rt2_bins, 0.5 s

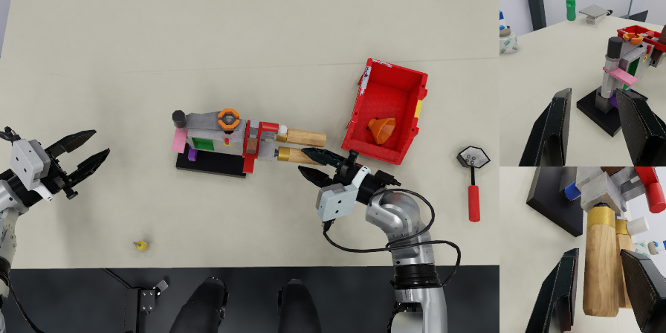R 347 -85 103, 43 85 -29, 61 -4 79, 32. L 324 244 182, 68 -72 -12, -72 -69 0, 34. Camera 137 -6 823, 26 2 -97, 8 -100 0

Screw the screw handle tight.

0 127 128 125 126 61 127 157 128 128 128 128 128 128 146
